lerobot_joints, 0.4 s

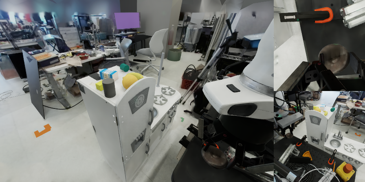R joints 13 -1 27 -166 2 165 -48, 268 218 72, 0 0 -100, -100 8 0, 51. Camera 312 462 367, 59 -58 -57, -70 -71 0
{"j1.pos": 12.7, "j2.pos": -0.9, "j3.pos": 26.7, "j4.pos": -166.2, "j5.pos": 2.1, "j6.pos": 164.7, "j7.pos": -48.0, "grip.pos": 57}

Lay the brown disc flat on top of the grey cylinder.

{"j1.pos": 12.7, "j2.pos": -0.7, "j3.pos": 26.9, "j4.pos": -166.0, "j5.pos": 2.8, "j6.pos": 164.7, "j7.pos": -48.2, "grip.pos": 11}
